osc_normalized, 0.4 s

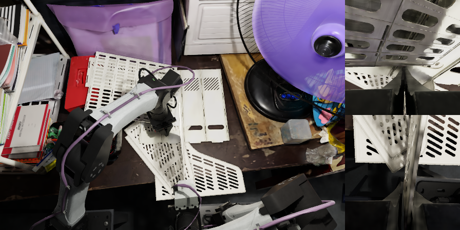R 32 -103 57, 65 -1 -76, 7 -100 7, 5. L 286 -51 24, -4 -5 -100, 35 -94 3, 0. Camera 29 -64 821, 37 -2 -93, -5 -100 0

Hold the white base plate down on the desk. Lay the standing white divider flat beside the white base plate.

[-0.078, 0.006, 0.000, -0.094, 0.004, 0.111, 1.00, 0.000, 0.000, 0.000, 0.000, 0.008, 0.000, 1.00]
